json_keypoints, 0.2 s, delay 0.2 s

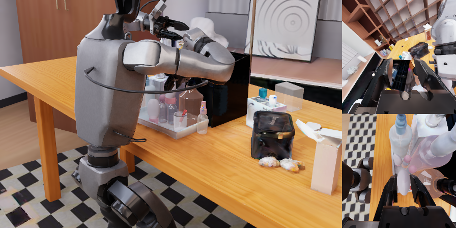R 209 18 147, -2 59 -80, 100 3 0, 26. L 287 49 315, 48 -86 -17, -81 -36 -47, 45. Camera -593 -972 530, 59 73 -35, 78 -63 1
{"right": {"points": [210.9, -53.3, 243.5, 185.7, 17.3, 147.0, 231.5, 18.7, 147.0]}, "left": {"points": [228.6, 152.3, 335.5, 260.5, 37.7, 299.4, 312.6, 60.8, 330.1]}}

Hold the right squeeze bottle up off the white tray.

{"right": {"points": [208.1, -71.9, 256.3, 190.0, 9.9, 168.9, 222.4, 9.6, 167.9]}, "left": {"points": [229.6, 150.4, 334.3, 263.2, 37.3, 295.6, 313.5, 59.0, 328.4]}}
